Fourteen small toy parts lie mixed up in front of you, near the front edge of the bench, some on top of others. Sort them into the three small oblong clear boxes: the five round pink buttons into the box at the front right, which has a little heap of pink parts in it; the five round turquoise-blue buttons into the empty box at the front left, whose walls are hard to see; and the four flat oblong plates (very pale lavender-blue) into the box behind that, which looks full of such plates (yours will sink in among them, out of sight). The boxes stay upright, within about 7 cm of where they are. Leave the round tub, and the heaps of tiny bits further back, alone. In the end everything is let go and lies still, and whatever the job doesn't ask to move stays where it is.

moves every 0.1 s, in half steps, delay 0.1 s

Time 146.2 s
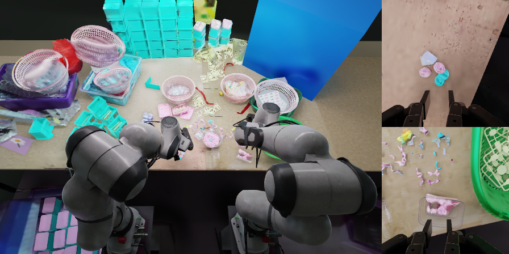C559 R576758370500600500597500475025e566619278 L475778368501600500531500405030e444625297

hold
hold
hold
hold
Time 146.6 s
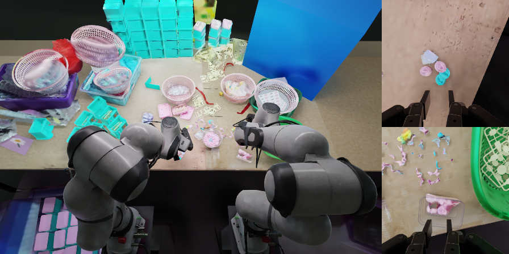C559 R576758370500600500597500475025e566619278 L474778368500600500531500405030e445625297

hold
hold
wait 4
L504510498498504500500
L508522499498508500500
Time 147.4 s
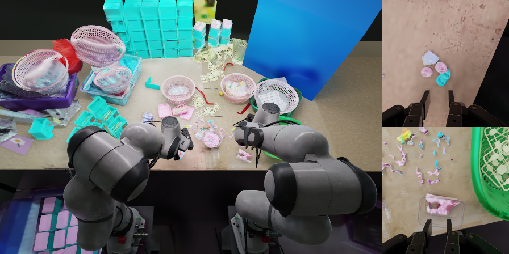C559 R576759370500600500597500475025e566619278 L475778369500600501531501405030e446625297

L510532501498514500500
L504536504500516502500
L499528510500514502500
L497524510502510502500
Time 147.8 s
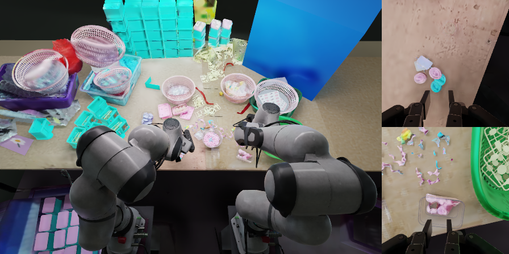C559 R576759370500600500597500475025e566619278 L477781367501600499528499404030e449627297

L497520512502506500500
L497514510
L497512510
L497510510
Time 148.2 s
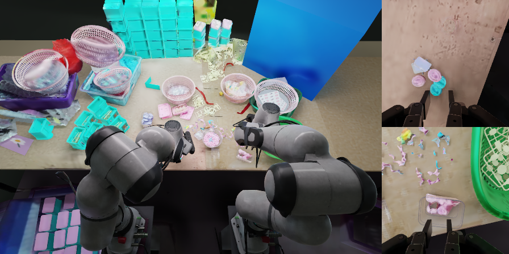C559 R576759370500600500597500475025e566619278 L477785367499600500525500403030e454629298

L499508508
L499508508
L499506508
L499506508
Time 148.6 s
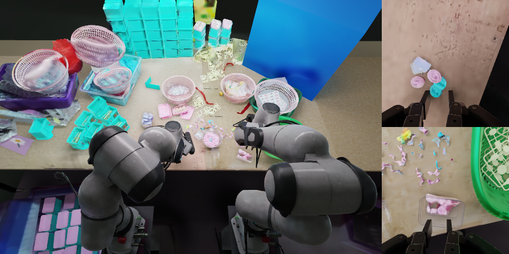C559 R576759370500600500597500475025e566619278 L477786367499600500525500403030e455630298

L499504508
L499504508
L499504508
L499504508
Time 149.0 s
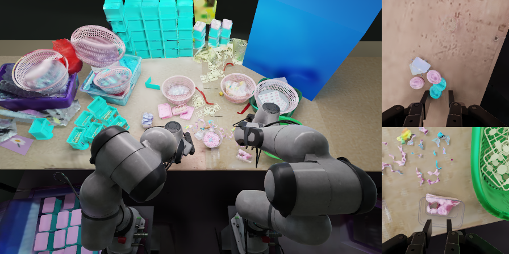C559 R576759370500600500597500475025e566619278 L477787367499600500525500403030e456631299

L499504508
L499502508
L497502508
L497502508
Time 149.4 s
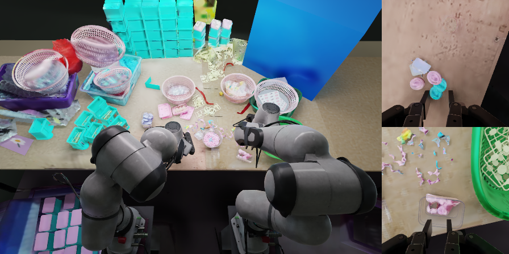C559 R576759370500600500597500475025e566619278 L477787368499600500525500403030e456631299

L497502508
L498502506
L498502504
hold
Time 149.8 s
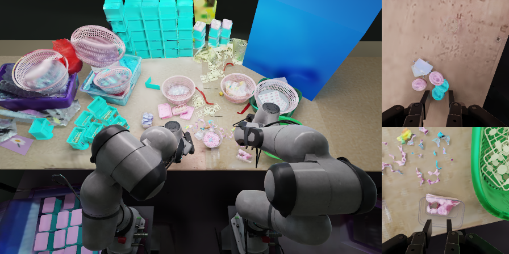C559 R576759370500600500597500475025e566619278 L477787369500600500524500403030e456631300

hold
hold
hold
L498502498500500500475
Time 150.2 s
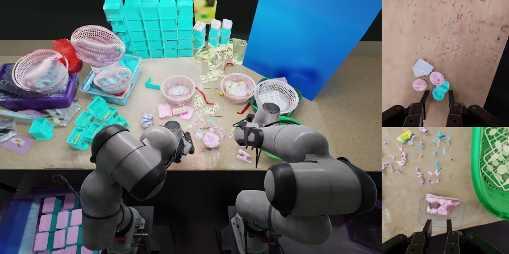C559 R576759370500600500597500475025e566619278 L477787369500600500524500403030e456631300

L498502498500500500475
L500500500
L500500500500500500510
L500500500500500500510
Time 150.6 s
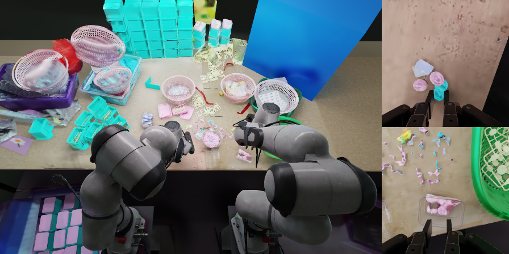C559 R576759370500600500597500475025e566619278 L477787369500600500524500403018e456631300

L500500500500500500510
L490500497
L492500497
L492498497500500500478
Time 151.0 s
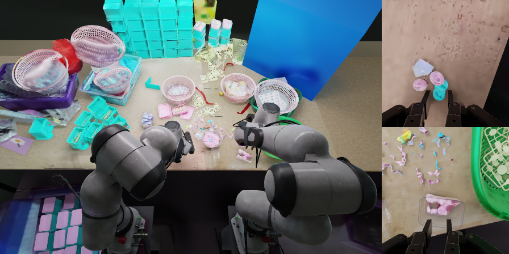C559 R576759370500600500597500475025e566619278 L477787369500600500524500403028e456631300

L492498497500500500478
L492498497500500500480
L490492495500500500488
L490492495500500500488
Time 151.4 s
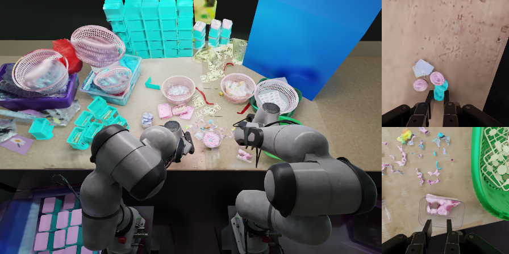C559 R576759370500600500597500475025e566619278 L477787369500600500524500403018e456631300

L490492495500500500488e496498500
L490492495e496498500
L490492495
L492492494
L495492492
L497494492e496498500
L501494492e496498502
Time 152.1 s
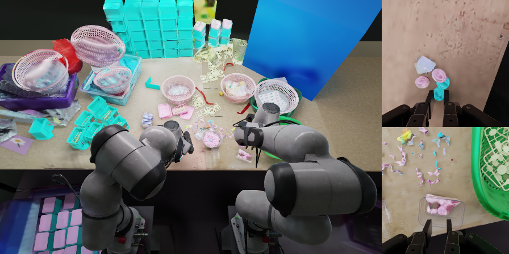C559 R576759370500600500597500475025e566619278 L475787369500600501524501403018e456631300

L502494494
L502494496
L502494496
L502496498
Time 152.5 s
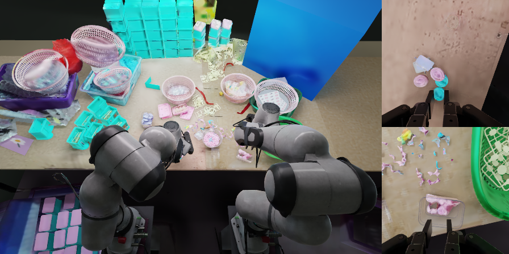C559 R576759370500600500597500475025e566619278 L475786369500600501524501403018e456630299

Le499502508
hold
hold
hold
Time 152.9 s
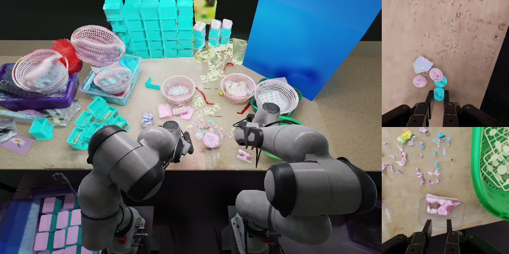C559 R576759370500600500597500475025e566619278 L476786368501600501524500403018e455630299

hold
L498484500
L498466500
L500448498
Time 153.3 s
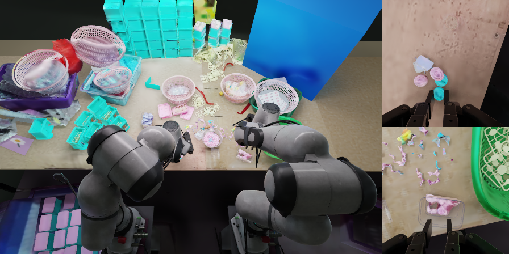C559 R576759370500600500597500475025e566619278 L476786369500600501523501403018e454630299

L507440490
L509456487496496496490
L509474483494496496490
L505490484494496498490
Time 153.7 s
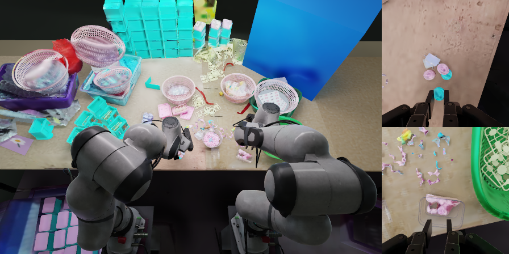C559 R576759370500600500597500475025e566619278 L475778370500600502522502402018e447625297

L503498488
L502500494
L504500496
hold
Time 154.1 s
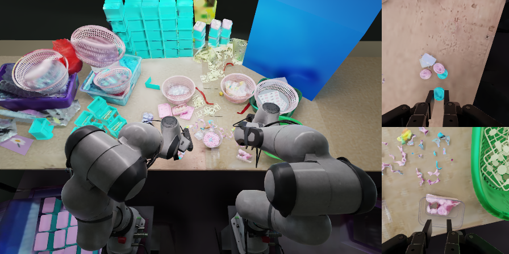C559 R576759370500600500597500475025e566619278 L475777368501600501523500403018e444624297

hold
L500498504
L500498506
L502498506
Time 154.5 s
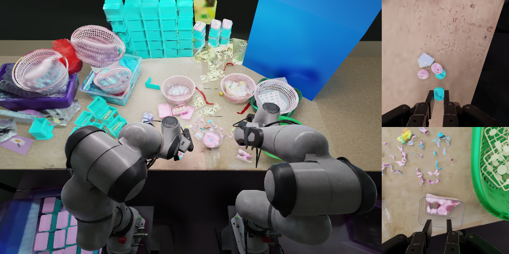C559 R576759370500600500597500475025e566619278 L476777368501600500524500403018e444624297

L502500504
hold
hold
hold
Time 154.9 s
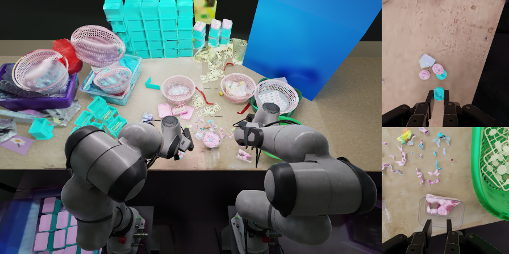C559 R576759370500600500597500475025e566619278 L476777368501600500524500403018e444624296

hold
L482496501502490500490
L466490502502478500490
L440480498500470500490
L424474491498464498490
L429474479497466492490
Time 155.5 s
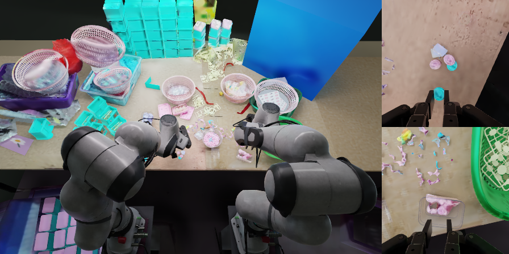C559 R576759370500600500597500475025e566619278 L469775372496600503533504406018e440624297

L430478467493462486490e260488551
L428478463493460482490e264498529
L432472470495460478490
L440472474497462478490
